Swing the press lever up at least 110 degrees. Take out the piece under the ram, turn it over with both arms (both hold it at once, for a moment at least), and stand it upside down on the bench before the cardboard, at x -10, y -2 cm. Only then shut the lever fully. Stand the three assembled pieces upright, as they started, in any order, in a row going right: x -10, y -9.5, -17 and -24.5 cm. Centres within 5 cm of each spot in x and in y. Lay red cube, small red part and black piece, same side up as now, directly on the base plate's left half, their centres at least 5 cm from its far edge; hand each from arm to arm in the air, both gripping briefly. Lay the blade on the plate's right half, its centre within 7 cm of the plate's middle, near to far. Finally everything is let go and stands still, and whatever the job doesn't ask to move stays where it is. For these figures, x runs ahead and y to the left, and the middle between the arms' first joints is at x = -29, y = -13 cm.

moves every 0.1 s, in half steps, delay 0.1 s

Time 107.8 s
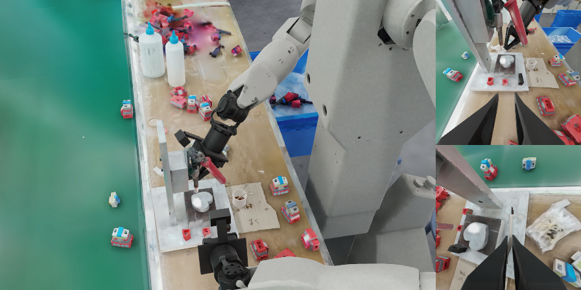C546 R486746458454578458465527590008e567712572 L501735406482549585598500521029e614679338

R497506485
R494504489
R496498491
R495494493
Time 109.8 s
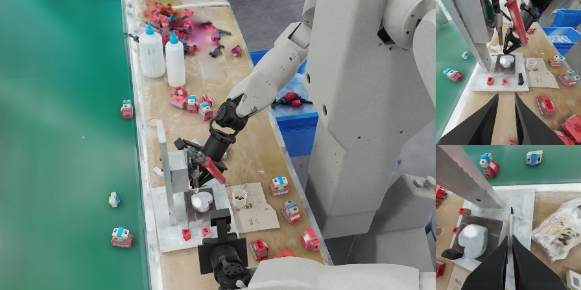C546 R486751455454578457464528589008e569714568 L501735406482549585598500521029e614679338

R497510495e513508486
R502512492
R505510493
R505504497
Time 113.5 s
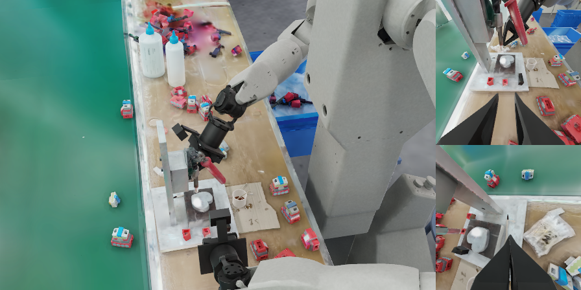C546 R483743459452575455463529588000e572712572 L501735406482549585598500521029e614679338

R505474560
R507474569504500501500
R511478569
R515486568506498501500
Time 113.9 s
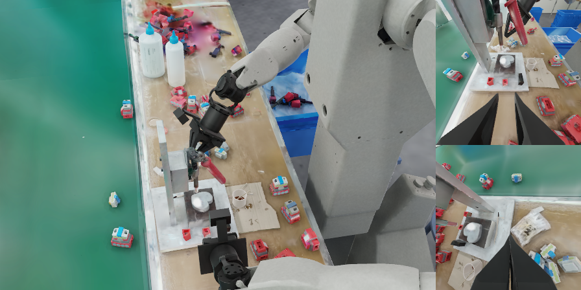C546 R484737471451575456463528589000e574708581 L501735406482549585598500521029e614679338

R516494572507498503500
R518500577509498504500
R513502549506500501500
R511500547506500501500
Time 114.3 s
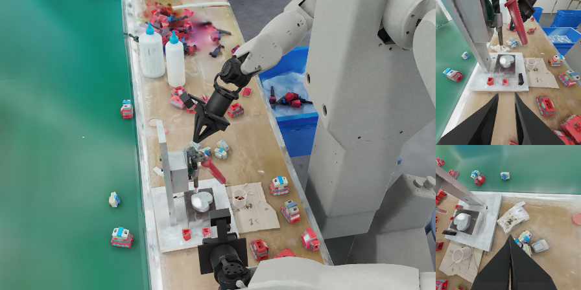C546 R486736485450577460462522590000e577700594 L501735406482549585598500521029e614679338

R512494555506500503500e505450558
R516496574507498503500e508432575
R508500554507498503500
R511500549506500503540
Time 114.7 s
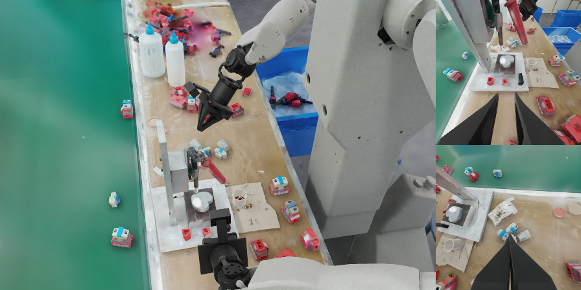C546 R488735496449578462461518590000e578691604 L501735406482549585598500521029e614679338

R518498552504500503540
R522500574508498502540
R510502553508498502525
R511502549508498502512
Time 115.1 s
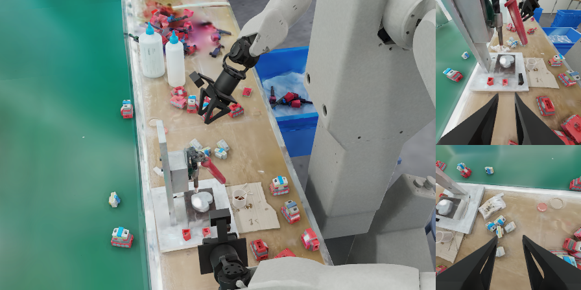C546 R490735507448578465460514591048e580680614 L501735406482549585598500521029e614679338

R514498554506500503500e513440539
R520498575509500504500e512416551
R517504550506500501500
R520506545506498499500
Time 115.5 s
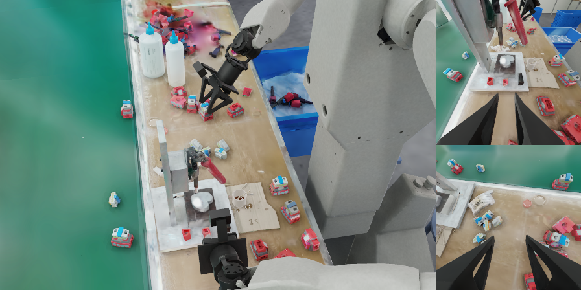C546 R492734518446578469460509591055e581668622 L501735406482549585598500521029e614679338

R511500527
R510500541506498501500
R508500532
R515502546506498501500
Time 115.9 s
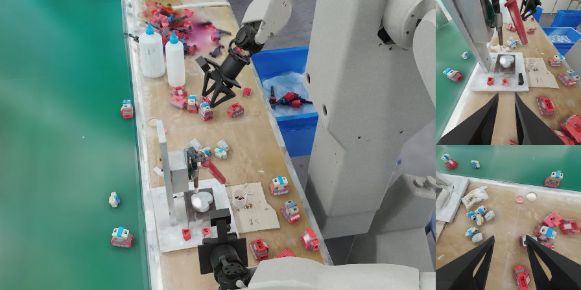C546 R493733525445578471460506591055e580658627 L501735406482549585598500521029e614679338

R514500533
R513516537506498501500e484448517
R507528536
R500528533504500501500
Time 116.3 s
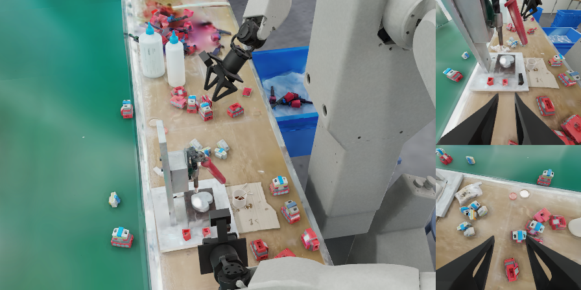C546 R495734532445579472459503591055e577647631 L501735406482549585598500521029e614679338

R501524529
R497512518e475472505
R495512507e481488502
R494512501
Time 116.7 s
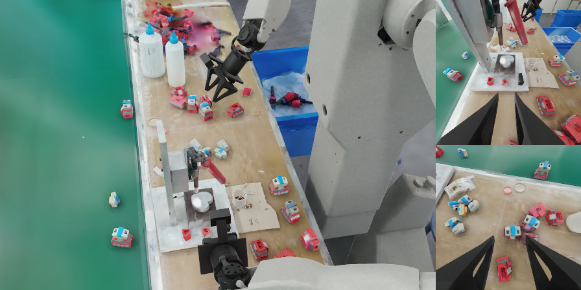C546 R495739537445579474459502591055e575644631 L501735406482549585598500521029e614679338

R484508497
R487508493
R491512494
R489510494
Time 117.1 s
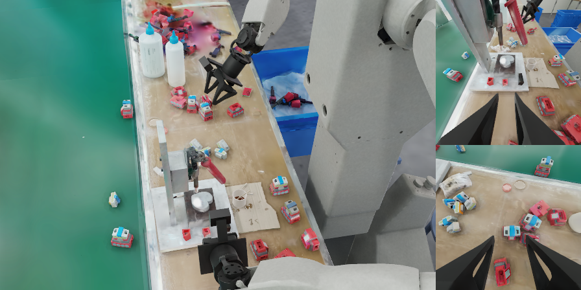C546 R494742537445579474459501591055e576646631 L501735406482549585598500521029e614679338

R491504496
R494500497e496502499
R496498497
R494496499
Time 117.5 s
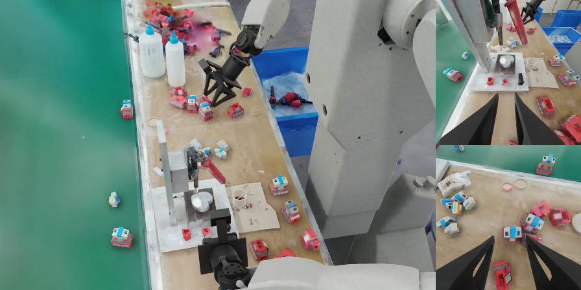C546 R494743537445579474459502591055e577649630 L501735406482549585598500521029e614679338

R492494498
R494496499
R496498499
hold
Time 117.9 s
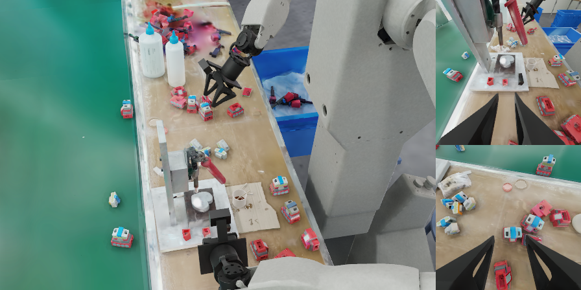C546 R494743536445579474459502591055e576649630 L501735406482549585598500521029e614679338

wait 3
R494508501502496500500
R487516502502494500500
R485518505502494500500
R491514502
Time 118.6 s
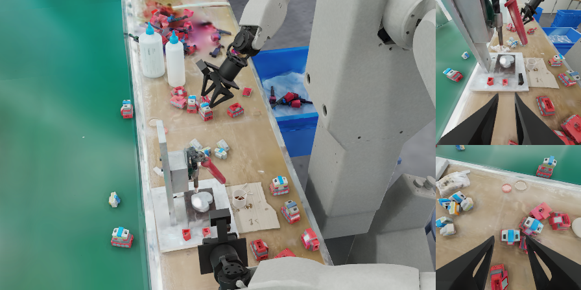C546 R491744537445579473456500590055e576650630 L501735406482549585598500521029e614679338

R496512499
R499514496
R499516494
R497516495498498500500
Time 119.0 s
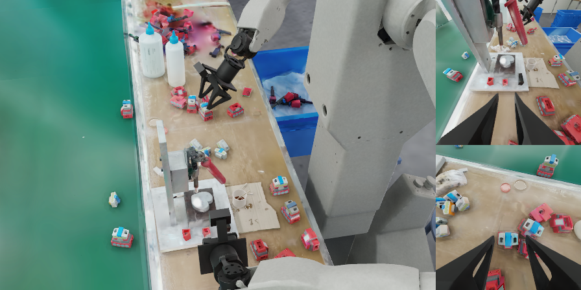C546 R490747537445579473455500590055e577653629 L501735406482549585598500521029e614679338

R497514495
R498508500500500500494
R503502496500500498494
R505502497500500498489
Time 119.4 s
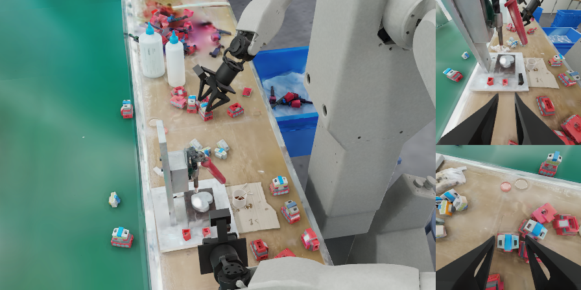C546 R489749537445579472455501589051e577655628 L501735406482549585598500521029e614679338

R502502498500500500489
R502502498500500500489
R502502498500500498489
R504502499500500498489
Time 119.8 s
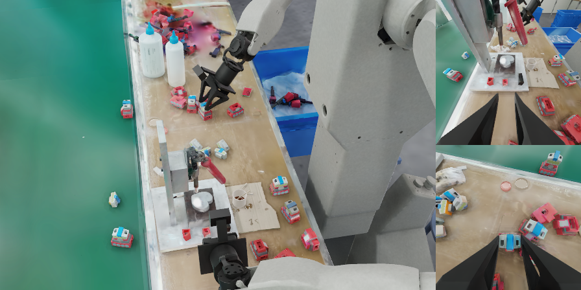C546 R489749537445579472454500589037e578655628 L501735406482549585598500521029e614679338

R502502498500500500489
R502502500500500500494
R502502500500500500494
R502500500500500500494
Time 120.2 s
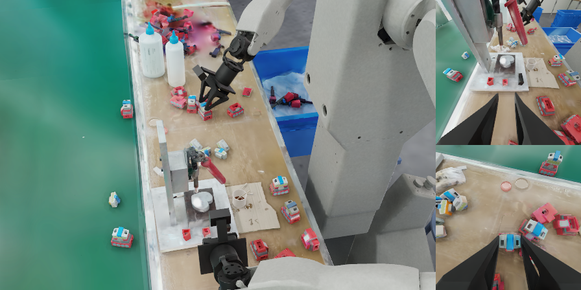C546 R489749537445579472455500589037e578655628 L501735406482549585598500521029e614679338

R502500500500500500505
hold
hold
R500480500
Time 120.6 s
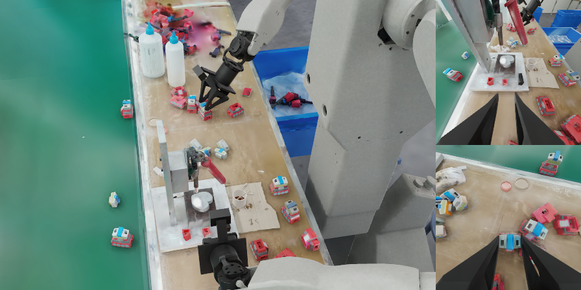C546 R489749537445579472455500589037e577655628 L501735406482549585598500521029e614679338

R500458500
R502424498
R500398500
R529424479
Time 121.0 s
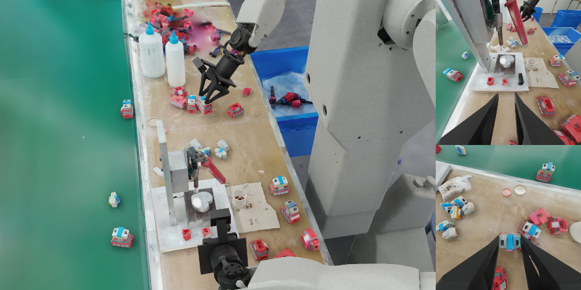C546 R489740536445578472456501590037e574647630 L501735406482549585598500521029e614679338

R555450460503494496500e462440509
R565472448499490496500e491484502
R558494454
R548496454500498502500
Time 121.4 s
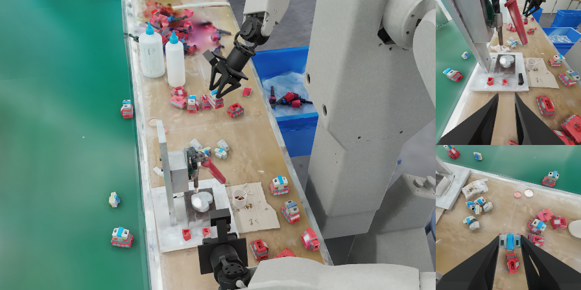C546 R498731530447580471452500588037e568638632 L501735406482549585598500521029e614679338

R557500446498498500500
R554494443496496501500
R545492448
R545494448498498502500
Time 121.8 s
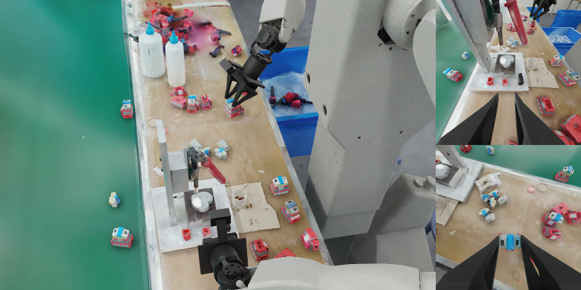C546 R510732521448580470450500587037e578650630 L501735406482549585598500521029e614679338

R549496446498496500500
R549494446
R547494448498498502500e562564465
R549496446498496502500e571564461
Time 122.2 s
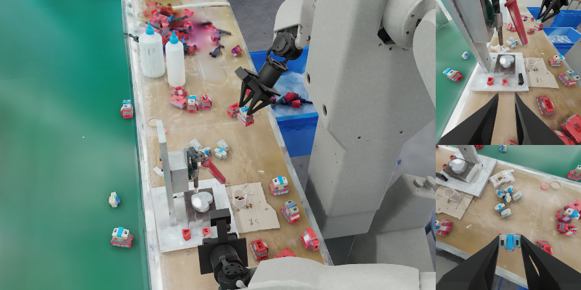C546 R521732511448580469448500585037e587661625 L501735406482549585598500521029e614679338

R555498446
R561502447498498498500
R548518454
R534534462498498502500e563542457
